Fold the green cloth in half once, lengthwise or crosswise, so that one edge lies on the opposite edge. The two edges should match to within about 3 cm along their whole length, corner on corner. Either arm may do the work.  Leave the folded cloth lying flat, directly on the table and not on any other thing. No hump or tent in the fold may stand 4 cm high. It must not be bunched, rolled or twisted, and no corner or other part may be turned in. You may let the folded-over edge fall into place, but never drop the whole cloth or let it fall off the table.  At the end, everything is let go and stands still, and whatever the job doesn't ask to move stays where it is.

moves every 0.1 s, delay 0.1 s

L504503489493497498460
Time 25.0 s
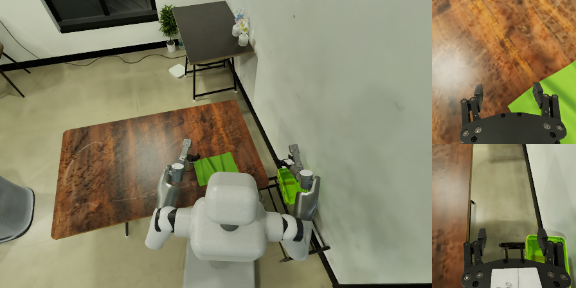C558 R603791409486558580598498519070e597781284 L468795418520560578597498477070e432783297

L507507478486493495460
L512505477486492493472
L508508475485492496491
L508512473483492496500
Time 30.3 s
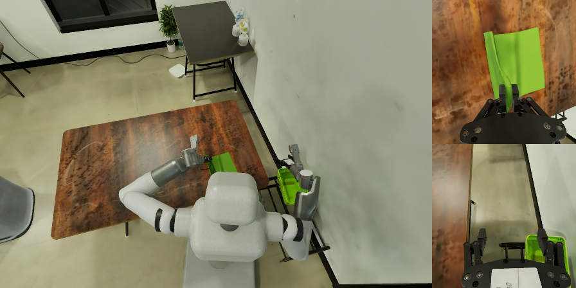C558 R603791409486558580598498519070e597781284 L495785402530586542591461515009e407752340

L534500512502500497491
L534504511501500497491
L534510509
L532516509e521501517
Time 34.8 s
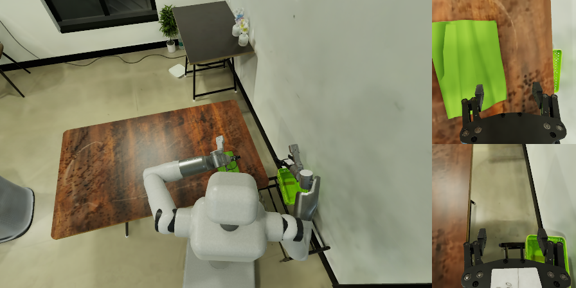C558 R603791409486558580598498519070e597781284 L528793405533583544589457514068e429749359

hold
hold
hold
hold
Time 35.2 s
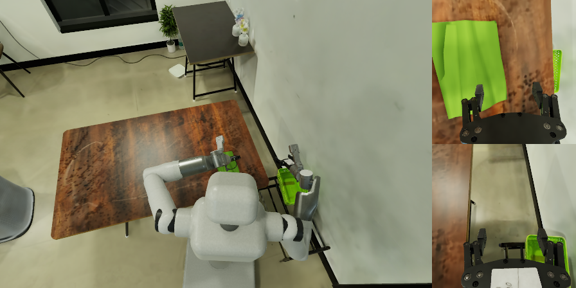C558 R603791409486558580598498519070e597781284 L527793406533583544589457514068e429749359

hold
hold
hold
hold
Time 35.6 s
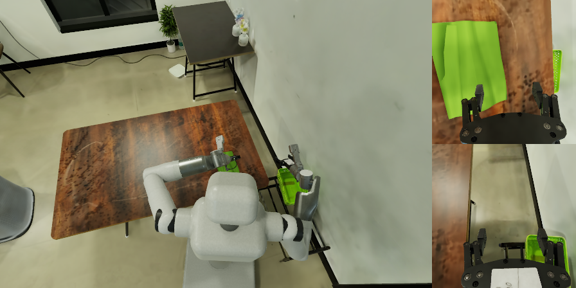C558 R603791409486558580598498519070e597781284 L527793406533583544589457514068e429749359

hold
hold
hold
hold
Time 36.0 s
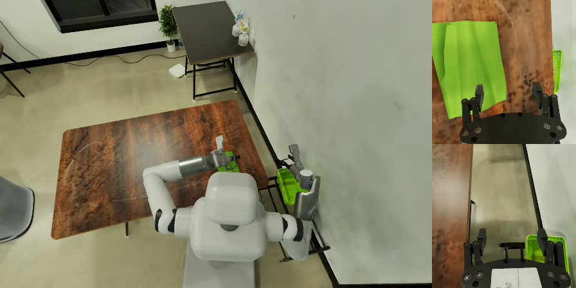C558 R603791409486558580598498519070e597781284 L527793406533583544589457514068e429749359

done
